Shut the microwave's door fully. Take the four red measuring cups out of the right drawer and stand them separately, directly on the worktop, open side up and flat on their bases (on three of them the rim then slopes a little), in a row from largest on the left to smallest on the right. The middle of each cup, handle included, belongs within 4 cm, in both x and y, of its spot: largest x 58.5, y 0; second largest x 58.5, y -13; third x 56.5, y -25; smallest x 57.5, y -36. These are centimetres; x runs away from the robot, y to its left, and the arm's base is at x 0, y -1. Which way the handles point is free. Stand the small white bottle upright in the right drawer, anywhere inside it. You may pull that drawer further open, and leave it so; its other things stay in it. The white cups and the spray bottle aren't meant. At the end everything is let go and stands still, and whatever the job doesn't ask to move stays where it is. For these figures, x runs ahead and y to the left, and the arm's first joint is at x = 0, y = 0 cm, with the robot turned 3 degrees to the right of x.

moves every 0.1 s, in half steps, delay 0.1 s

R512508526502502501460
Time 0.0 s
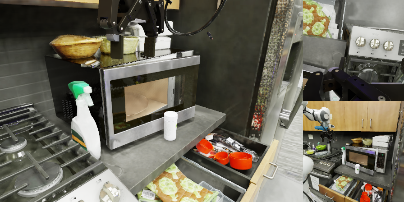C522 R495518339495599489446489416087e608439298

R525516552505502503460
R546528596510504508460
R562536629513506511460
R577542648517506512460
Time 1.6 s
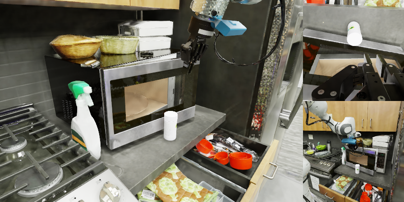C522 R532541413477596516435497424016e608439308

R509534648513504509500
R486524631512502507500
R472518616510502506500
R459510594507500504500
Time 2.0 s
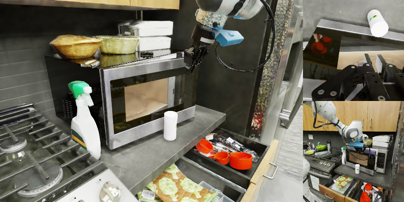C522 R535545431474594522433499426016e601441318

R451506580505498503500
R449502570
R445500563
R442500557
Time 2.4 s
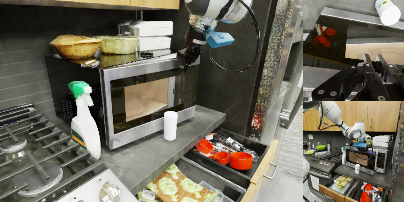C522 R531547440473593524432500426016e595443325

R441500555
R440500551
R442500549
R449500543
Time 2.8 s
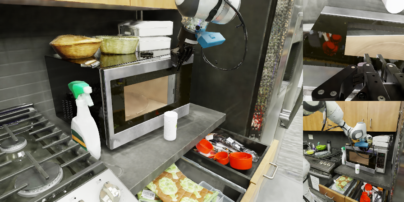C522 R525547447473593526433501426016e591445330

R454500538
R457500533
R458498531
R459498528
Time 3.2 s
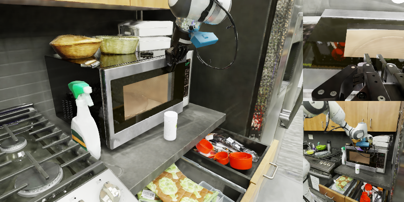C522 R521547451473593526434501425016e587448334

R461498528
R468498522
R473498517
R478498511
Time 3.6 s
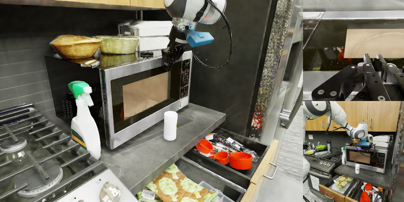C522 R518547453473593525434501425016e585449336

R478496511
R478496511
R478496511
R479496513
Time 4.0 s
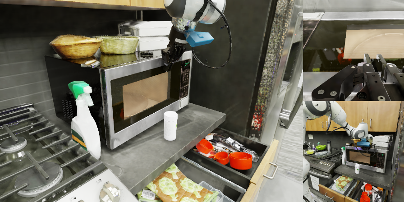C522 R518547453474593524434501425016e585449336

R479496513
R479496513
R479496513
R479496513
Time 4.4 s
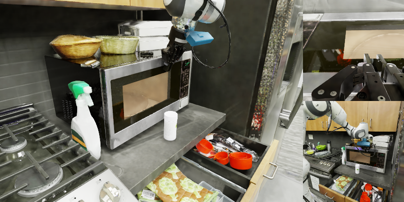C522 R518547453474594523434500425016e585450337

R500502498
R519508483
R557532464500496502500
R596556444498488500500
R630580434495474495500
R648592429489464490500
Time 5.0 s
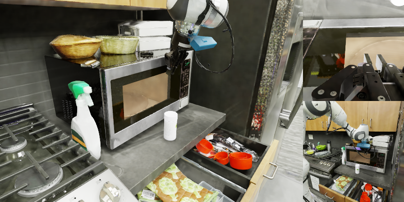C522 R523553451473594520435498424016e586449337

R650598431489456488500
R644602430485452487500
R637604430483450488500
R634606435481450488500
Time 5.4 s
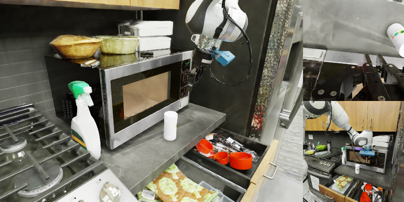C522 R544568444477597509450496413016e590449338

R631612440481450488500
R632616441481450488500
R634618443482450486500
R636618442482448484500
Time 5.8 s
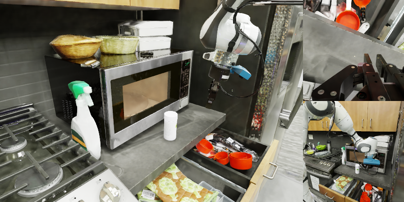C522 R563585436482598495471490405016e592451344

R634614443482448484500
R629610444482450484500
R615602448482454486500
R604594452483458488500
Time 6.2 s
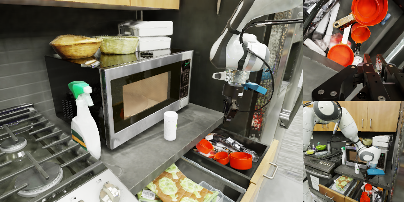C522 R581602430492598484492483402016e592457352

R583582459485462489500
R569572469489466490500
R549558480492472492500
R536548487496476493500
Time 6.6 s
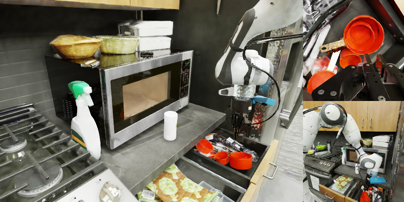C522 R592615423499597475506475403016e592463359

R526530496499482494500
R520516499501488496500
R515504503501490498500
R515498501502492500500
